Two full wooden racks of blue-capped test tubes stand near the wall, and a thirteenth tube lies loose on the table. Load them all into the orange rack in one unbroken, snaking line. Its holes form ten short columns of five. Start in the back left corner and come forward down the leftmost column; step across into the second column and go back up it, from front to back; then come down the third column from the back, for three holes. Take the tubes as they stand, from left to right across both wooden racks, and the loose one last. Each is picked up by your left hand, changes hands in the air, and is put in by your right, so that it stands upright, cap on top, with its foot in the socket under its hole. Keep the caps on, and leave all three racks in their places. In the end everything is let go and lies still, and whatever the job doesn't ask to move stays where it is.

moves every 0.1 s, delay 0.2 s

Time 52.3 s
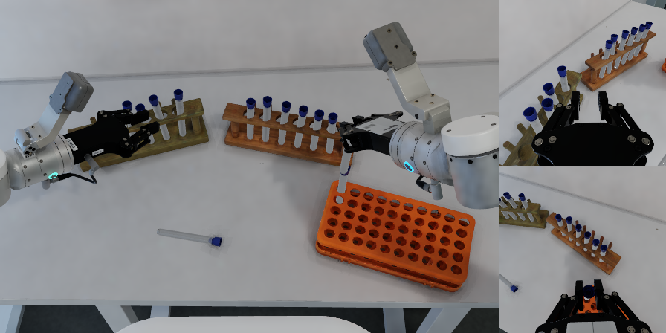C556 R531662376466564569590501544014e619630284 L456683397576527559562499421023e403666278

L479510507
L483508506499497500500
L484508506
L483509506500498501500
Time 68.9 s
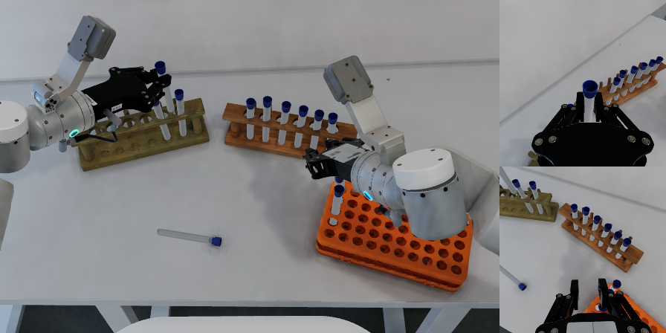C556 R520669372467565568590499545025e613637289 L466665403568531567570500429012e407665283

R487480504 L525501488500505500490
R487479504499501501500 L530501485499507501490
R484474505 L536501483499508501490
R489481504 L524499489500505500490
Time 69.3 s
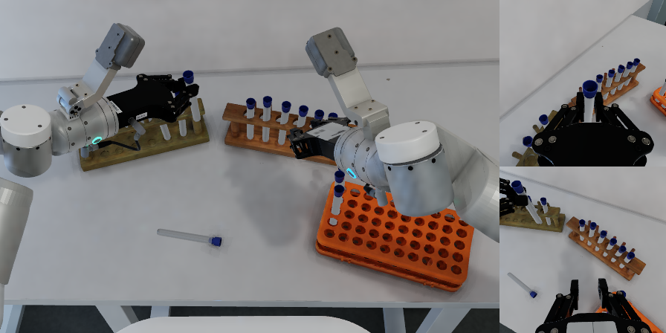C556 R514660373467565568590500544025e608636295 L478665398573531561564500423012e409667283

R493488503 L525499489500505500490
R495492502 L530500486500506500490
R495491502 L535499483500508500490
R496493502 L524499488500506500490
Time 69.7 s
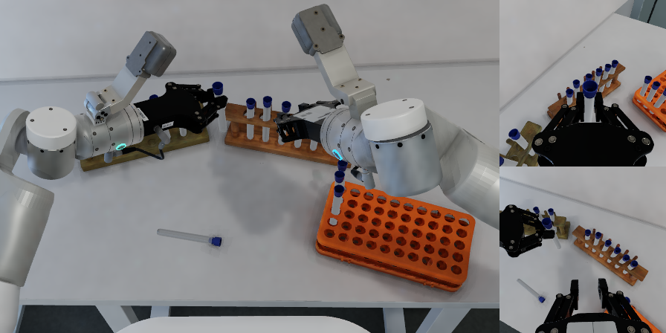C556 R510654375466565568590500544025e604634299 L489666392577532555558500418012e411667284

R498496501 L521499490500505500490
Re503492500 L521499490500504501490
Re503491500 L521499490500504501490
L517498492500504500490
